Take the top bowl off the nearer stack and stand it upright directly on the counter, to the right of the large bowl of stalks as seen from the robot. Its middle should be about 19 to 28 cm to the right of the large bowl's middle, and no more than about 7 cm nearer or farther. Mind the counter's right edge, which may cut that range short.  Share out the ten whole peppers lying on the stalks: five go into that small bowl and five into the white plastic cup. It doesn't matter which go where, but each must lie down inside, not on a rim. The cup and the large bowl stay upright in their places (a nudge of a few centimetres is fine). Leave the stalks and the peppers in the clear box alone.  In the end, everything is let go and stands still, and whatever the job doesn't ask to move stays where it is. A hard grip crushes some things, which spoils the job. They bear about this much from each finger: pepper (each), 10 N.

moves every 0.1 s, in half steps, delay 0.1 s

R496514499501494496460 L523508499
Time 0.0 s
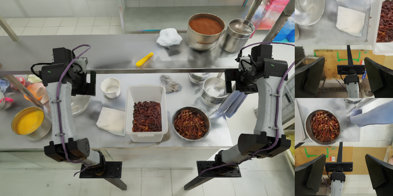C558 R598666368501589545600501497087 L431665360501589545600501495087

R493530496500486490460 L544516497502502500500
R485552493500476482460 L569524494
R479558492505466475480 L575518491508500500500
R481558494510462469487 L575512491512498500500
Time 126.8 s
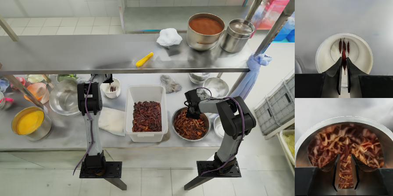C558 R566751379514590542595500468023 L433748441501582558600500499009

R500536482 L500582492478502499500
R501528484 L500568490484502499500
R502520488 L500552500492502500500
R505512497 L500526500
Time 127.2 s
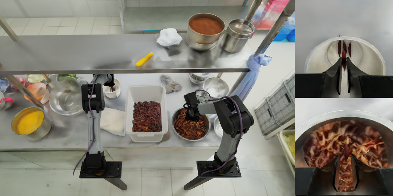C558 R566754377514590541595500468023 L433760441501586550600499499009

R505510497 L502508500
R505510495 L502496502500502500506
R505510495 L502494502500502500506
R505508495 L502494502
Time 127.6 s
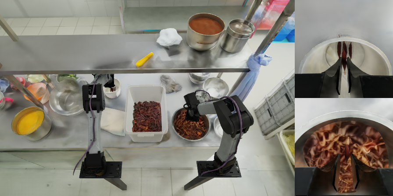C558 R566755377514590542595501468023 L433762441501587550600499499014

R505506497
R505504497
R505504497
R505504497 L501486496502500500500
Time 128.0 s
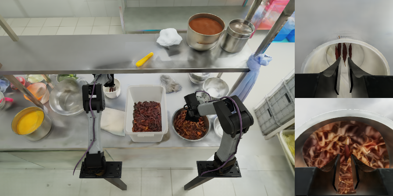C558 R566755377513589543595501468023 L433761441501587550600499499014

R505504497 L501468494506500501500
R503502496498500498485 L502440492514500501500
R503502496498500498485 L501404496524500501500
R503502495498500500491 L499376516533500501500
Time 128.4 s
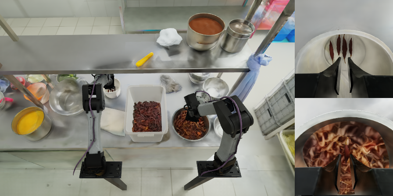C558 R566755377514589544595501467009 L433764435501589546600499499014

R502502492 L499348526543500501500
R502502492 L501350516545500501500
R502502492 L502374500538498502500
R502480492 L504390489536498501535
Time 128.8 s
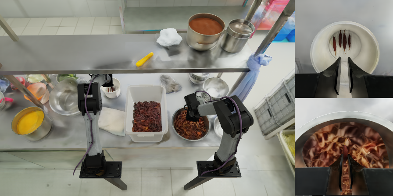C558 R566755377514589544594501467009 L433748434501582557600500499014

R500458490 L506398479535496501536
R500428490 L508408471531496500521
R500402492498498500500 L506408479533494501500
R495388503 L507412485533494501500
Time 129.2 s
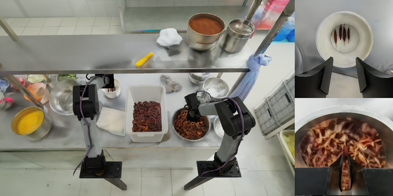C558 R568751374516590540594498467009 L434741426500578563600500500049

R509388498506488501500 L509416477530494502500
R526398483507478497500 L509416467530494502500
R527424479505478497500 L506424479528494502500
R539456469503470495500 L508432500524496501500
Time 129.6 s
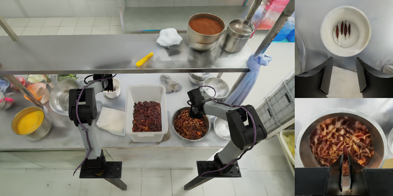C558 R569736374514588546596499471009 L433735419497574567600501503049

R550484457499462494500 L509444516522498501500
R561492451501452494500 L510458512518498500500
R559484463509448496500 L510460510516500499500
R552480478515442497500 L511460508516500499500
